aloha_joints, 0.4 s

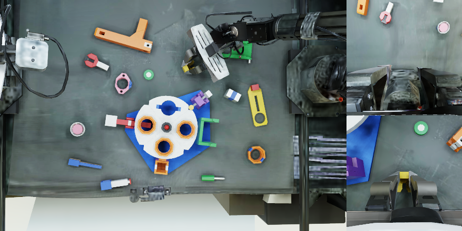R joints -18 10 41 54 26 89, 38 -85 19, -23 44 -87, 88 47 0, 16. L joints -2 -36 32 0 89 -3, -7 287 242, 0 -9 -100, -100 0 0, 38. Camera -122 0 852, 3 -6 -100, 0 -100 6
[-0.039, -0.623, 0.554, -0.003, 1.549, -0.055, 0.61, -0.316, 0.169, 0.718, 0.935, 0.458, 1.548, 0.25]

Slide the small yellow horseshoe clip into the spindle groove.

[-0.039, -0.623, 0.554, -0.003, 1.549, -0.055, 0.62, -0.277, 0.043, 0.618, 0.746, 0.600, 1.728, 0.00]
